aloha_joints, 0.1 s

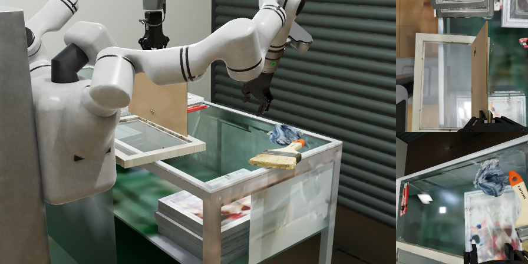R joints 56 49 -102 -66 -68 -92 207, 417 -201 147, 22 49 -84, 3 -87 -49, 49. L joints -122 -63 139 43 62 120 38, 308 86 234, 0 1 -100, 100 0 0, 7. Camera -479 -1073 494, 60 73 -32, 77 -63 0
[-2.132, -1.100, 2.427, 0.753, 1.080, 2.101, 0.660, 0.11, 0.976, 0.861, -1.788, -1.160, -1.189, -1.601, 3.606, 0.80]

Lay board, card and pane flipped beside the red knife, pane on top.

[-2.131, -1.095, 2.439, 0.756, 1.068, 2.095, 0.662, 0.00, 1.101, 0.906, -1.878, -1.057, -1.309, -1.627, 3.485, 0.81]
